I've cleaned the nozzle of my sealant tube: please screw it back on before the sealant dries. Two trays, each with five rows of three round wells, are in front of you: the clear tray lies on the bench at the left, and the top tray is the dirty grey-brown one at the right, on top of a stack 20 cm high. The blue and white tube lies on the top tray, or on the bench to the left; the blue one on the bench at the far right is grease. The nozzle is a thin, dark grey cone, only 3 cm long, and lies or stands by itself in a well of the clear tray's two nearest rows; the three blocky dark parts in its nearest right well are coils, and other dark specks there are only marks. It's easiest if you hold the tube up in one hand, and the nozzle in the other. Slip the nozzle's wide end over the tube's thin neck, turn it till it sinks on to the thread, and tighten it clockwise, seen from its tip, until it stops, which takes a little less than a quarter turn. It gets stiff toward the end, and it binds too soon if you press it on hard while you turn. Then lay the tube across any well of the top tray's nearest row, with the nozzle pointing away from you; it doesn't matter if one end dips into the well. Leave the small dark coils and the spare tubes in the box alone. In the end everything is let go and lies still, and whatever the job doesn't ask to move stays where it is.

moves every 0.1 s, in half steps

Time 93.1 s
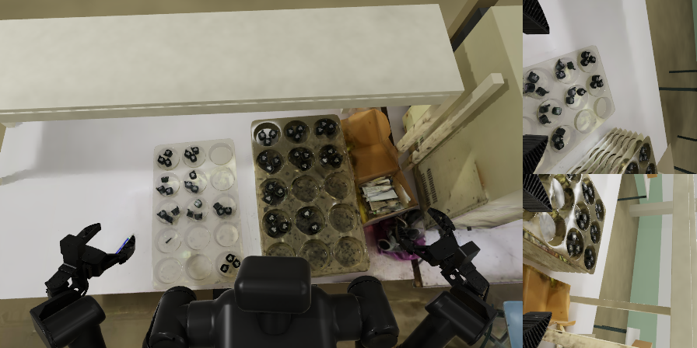C569 R614759319458525587590498544106e588777208 L396763307526559577595499468105e411763198

L498504504e498500502
L489512511e493502509
L476526522496500498500e486506519
L467544531494500495500e479508530
L462564541490502495500e477510536
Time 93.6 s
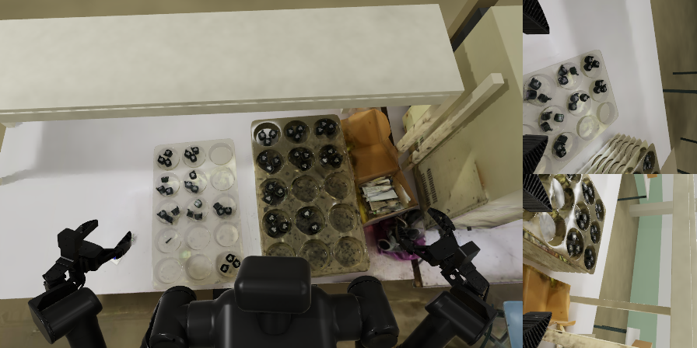C569 R614759319458525587590498544106e588777208 L391768310526560576595498469105e409763201

L460588545484502497500e474510544
L462608545480504498500e471508550
L466628541474506502500e473508552
L467644531467508507500e473506554
L472654518463510511500e473502554
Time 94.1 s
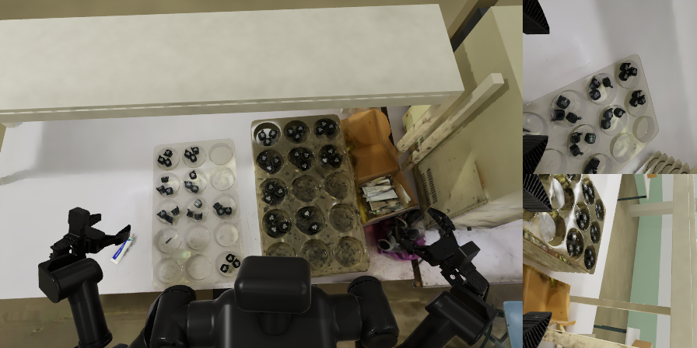C569 R614759319458525587590498544106e588777208 L379800321525577559594495466105e402765214

L472658499459514514500e475500552
L470654481456516520500e477498550
L465644467456516524500e480496546
L462628452456518524500e482494543
L457608444456518524500e482492539
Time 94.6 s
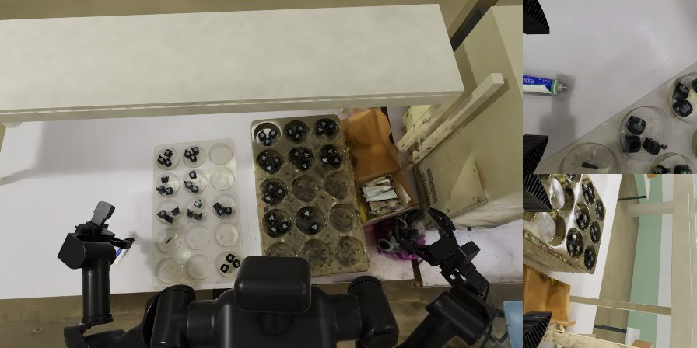C569 R614759319458525587590498544106e588777208 L368835313513597522589499455105e397764225

L455586442460516522500e485492533
L459564448468514519500e490494523
L466544457476512516500e493496515
L478524474485508509500e495496510
L493510489494504503500e498498504
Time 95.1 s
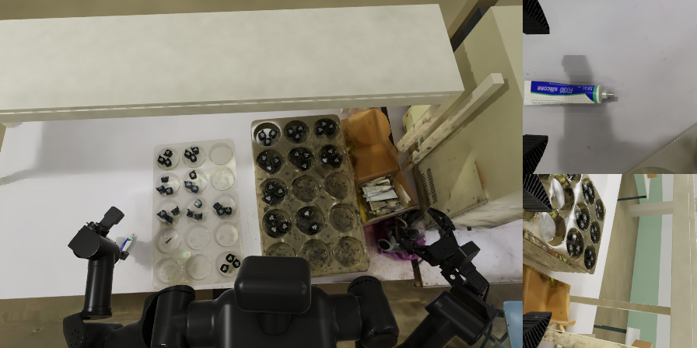C569 R614759319458525587590498544106e588777208 L360847303500600500584500446105e394763230

hold
hold
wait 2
L500494498
L502486496
L503494494500498500473
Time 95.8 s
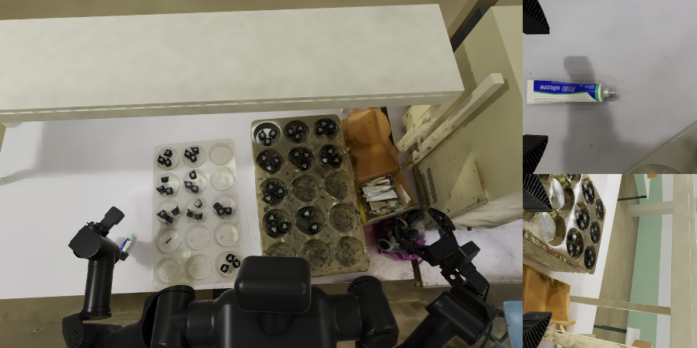C569 R614759319458525587590498544106e588777208 L360846303500600500584500446104e394763230

L503504492500498500473
L505512492500498500460
L505514494500500500460
L505514494500500500474
L503514492500500500487
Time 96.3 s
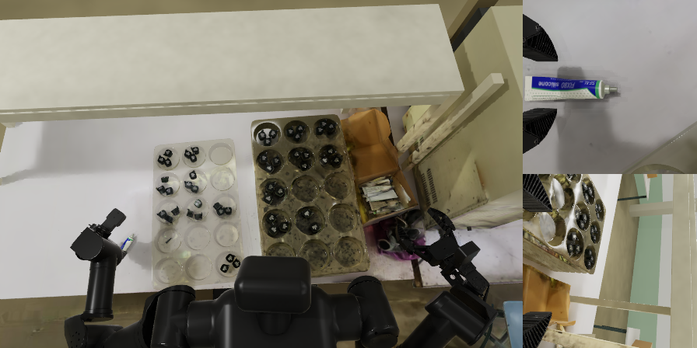C569 R614759319458525587590498544106e588777208 L361848301500600500584500446053e395763229

L503510494
L500510496
L500510498
L502510498
L502510500
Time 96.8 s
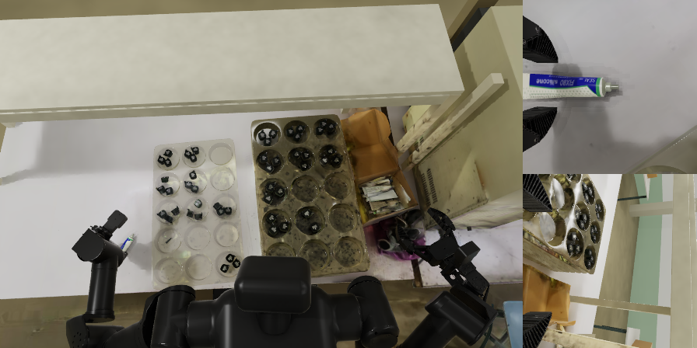C569 R614759319458525587590498544106e588777208 L362850301500600500584500446051e396764229

L500510500
L500508498
L500506498
L502506500
L502508500
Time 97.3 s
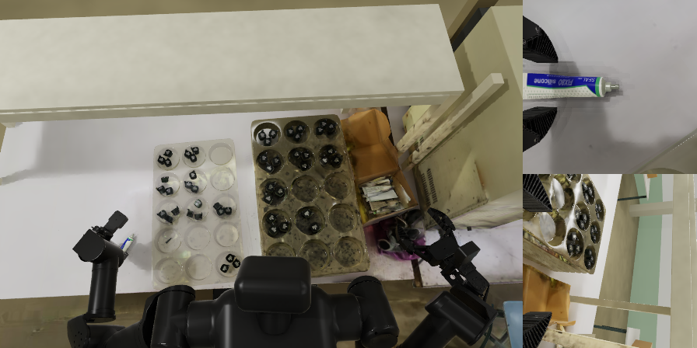C569 R614759319458525587590498544106e588777208 L362852300499600500584500446051e396765229

L500508500
L500508498
L500506500
L502506500
L502508500
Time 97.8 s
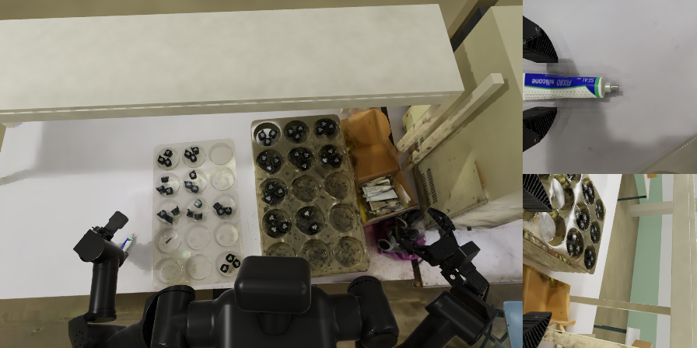C569 R614759319458525587590498544106e588777208 L361853300499600500584501446051e396765229

L502508500
L502508500
L500506500
hold
hold
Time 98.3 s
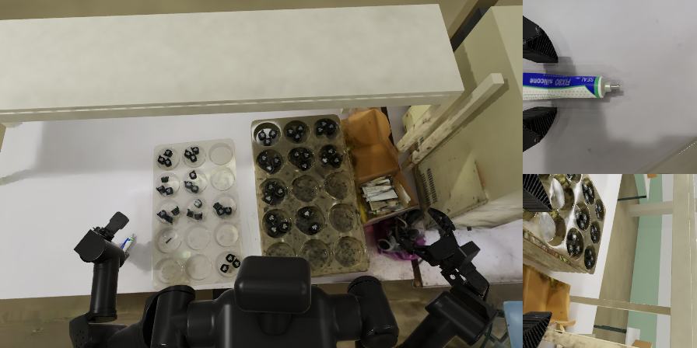C569 R614759319458525587590498544106e588777208 L361854300499600500584500446051e397766229

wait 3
L502502500
L502504500
L500504498
L500502498500500500460
L500502500500500500460
L500500500500500500460
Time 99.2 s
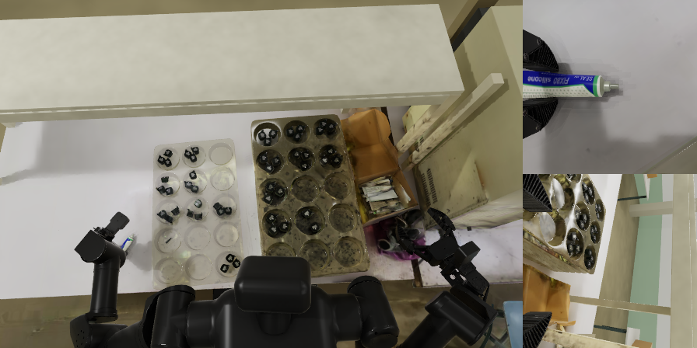C569 R614759319458525587590498544106e588777208 L362855300500600500584500446031e397766230

L500500500500500500471
L500500498500500500471
L500500498500500500471
L500488500
L500476500
L498468502
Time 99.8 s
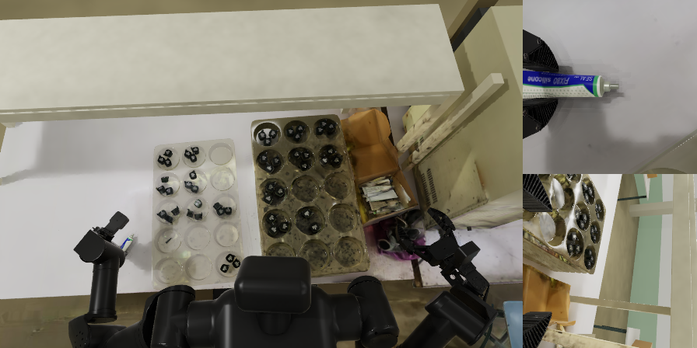C569 R614759319458525587590498544106e588777208 L362853300500600500584500446031e396765229

L496466502
L496478502
L496478502
L498474500
L496466502
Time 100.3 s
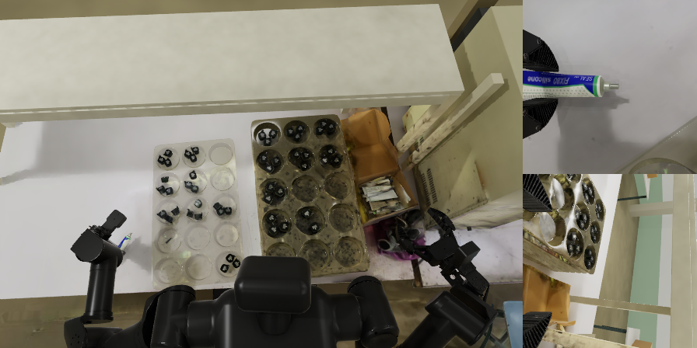C569 R614759319458525587590498544106e588777208 L362847300500600500584500446031e395763227

L496466502
L496478502
L496490502
L498496500
L498496500
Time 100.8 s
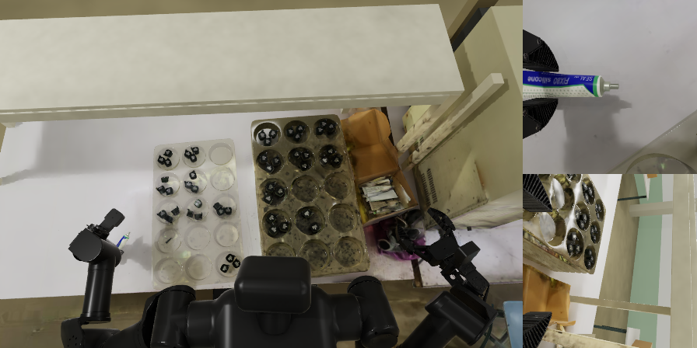C569 R614759319458525587590498544106e588777208 L362843300500600500584500446031e394761227

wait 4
Le500500502
L504498502500500498490e498496502
L508498505500502496490e494494499
L513496507503504492490e492490499
L519496508503508490490e492486497
